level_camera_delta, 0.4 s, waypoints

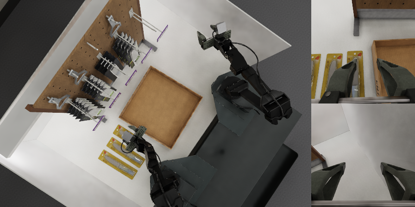R 249 1164 421, -41 56 72, 89 9 44, 68. L -151 1311 -87, -57 73 39, 55 -2 83, 43. Camera 1436, 0 100 5, 100 0 0

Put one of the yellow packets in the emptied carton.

R500500500500500500501 L535567434481498471499
